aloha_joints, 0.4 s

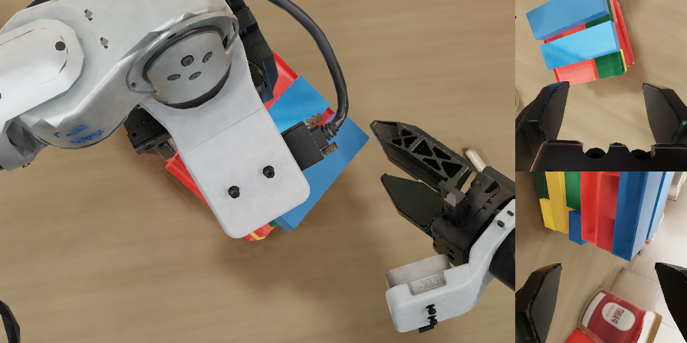R joints -103 -78 120 -34 -13 12 -6, 276 -60 100, 48 66 -58, 26 52 81, 68. L joints -70 64 -36 -18 -5 8 -92, 255 83 148, 2 -38 -93, -65 70 -30, 57. Camera 101 194 703, 22 -25 -94, 20 -93 29
[-1.218, 1.115, -0.629, -0.321, -0.082, 0.138, -1.603, 0.70, -1.798, -1.355, 2.095, -0.586, -0.224, 0.209, -0.103, 0.83]

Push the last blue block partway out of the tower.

[-1.856, 0.928, -1.433, 0.375, -0.454, -0.070, -1.601, 0.60, -1.526, -1.266, 2.090, -0.320, -0.342, 0.066, -0.623, 1.00]
